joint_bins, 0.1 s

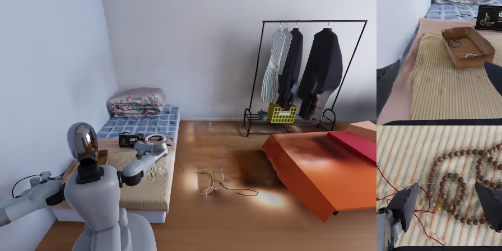R joints 22 46 -73 71 118 -29 31, 700 -304 18, 53 -2 -85, -4 -100 -1, 64. L joints -25 28 83 -134 -72 -8 -5, 424 342 247, 93 -23 -28, -24 -97 -2, 92. Camera -924 -256 1275, 82 -29 -49, -33 -94 0

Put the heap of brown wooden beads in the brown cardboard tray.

128 128 128 128 128 128 128 176 128 128 128 128 128 128 128 255
